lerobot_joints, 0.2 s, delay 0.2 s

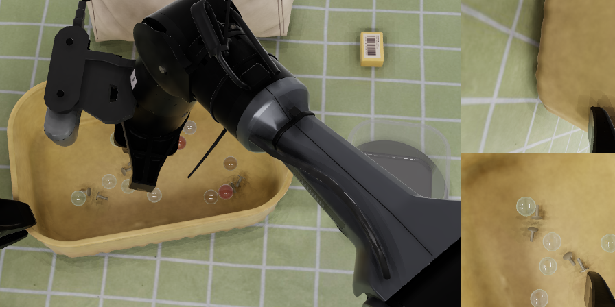R joints 41 142 -127 9 65 -49, 392 90 49, 8 27 -96, 100 -7 6, 18. L joints 8 102 -35 -83 52 52, 299 186 65, 40 -71 -58, 28 -50 82, 13. Camera 14 -15 865, 40 2 -91, 4 -100 -1
{"right_j1.pos": 41.3, "right_j2.pos": 142.3, "right_j3.pos": -127.4, "right_j4.pos": 9.4, "right_j5.pos": 65.4, "right_j6.pos": -49.3, "right_grip.pos": 19, "left_j1.pos": 8.3, "left_j2.pos": 102.1, "left_j3.pos": -35.1, "left_j4.pos": -83.0, "left_j5.pos": 52.2, "left_j6.pos": 52.5, "left_grip.pos": 13}

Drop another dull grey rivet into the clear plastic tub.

{"right_j1.pos": 41.8, "right_j2.pos": 140.7, "right_j3.pos": -125.1, "right_j4.pos": 6.0, "right_j5.pos": 67.6, "right_j6.pos": -43.6, "right_grip.pos": 20, "left_j1.pos": 8.3, "left_j2.pos": 102.1, "left_j3.pos": -35.1, "left_j4.pos": -83.0, "left_j5.pos": 52.2, "left_j6.pos": 52.5, "left_grip.pos": 12}
